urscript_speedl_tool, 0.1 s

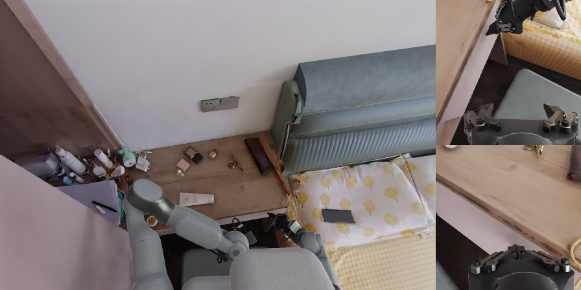R 240 1409 333, -46 69 56, 69 -12 71, 0. L 111 1281 159, 24 96 14, 51 0 -86, 89. Camera 1361, -1 89 46, 100 1 0

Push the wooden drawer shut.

speedl(in_tool([0.006, 0.007, 0.010, 0.00, 0.00, 0.00]), a=5) # right
rq_move(255) # right
speedl(in_tool([0.000, 0.000, 0.000, 0.00, 0.00, 0.00]), a=5) # left
rq_move(0) # left
